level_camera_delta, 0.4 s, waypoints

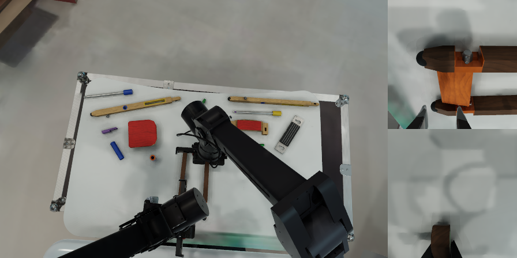R 39 744 74, -2 98 -21, 100 1 -6, 12. L -3 715 -69, 30 95 -2, 7 0 100, 24. Camera 759, 0 98 22, 100 0 0

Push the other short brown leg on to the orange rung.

R500500500500500500488 L498487497499499501499
